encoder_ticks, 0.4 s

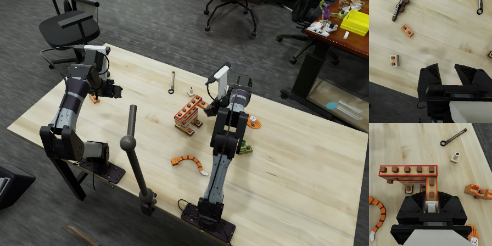R joints 10 115 94 -48 -43 -61, 429 -41 122, 14 72 -68, 98 -18 1, 31. L joints 19 56 68 -72 0 0, 219 325 215, 48 17 -86, 34 -94 0, 51. Camera -382 -345 1064, 56 29 -78, 47 -88 0
2161,3354,3113,1507,1557,1350,31,2270,2684,2821,1234,2049,2051,51

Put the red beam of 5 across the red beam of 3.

2160,3354,3103,1515,1560,1355,0,2270,2684,2821,1234,2049,2051,51
